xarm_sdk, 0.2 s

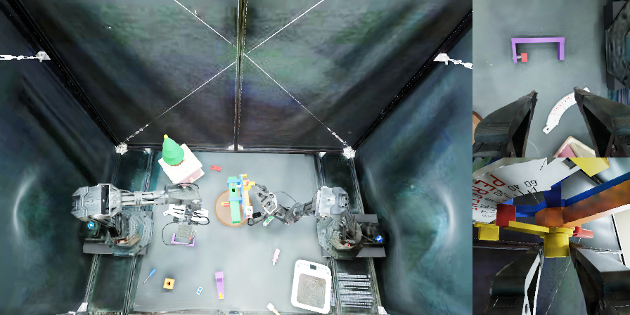R 155 -66 226, 46 74 49, -68 -7 73, 25. L 22 211 143, -25 29 -92, 11 96 27, 40. Camera -217 19 1256, 44 -1 -90, 1 -100 2
right.set_servo_cartesian([155.5, -66.4, 226.4, 56.0, 27.9, 130.7])
right.set_gripper_position(341)
left.set_servo_cartesian([22.3, 211.4, 143.3, 163.5, -15.8, 178.1])
left.set_gripper_position(533)

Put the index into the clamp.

right.set_servo_cartesian([155.3, -66.5, 226.3, 56.1, 27.9, 130.9])
right.set_gripper_position(0)
left.set_servo_cartesian([20.2, 213.1, 142.1, 162.9, -16.2, 177.9])
left.set_gripper_position(542)
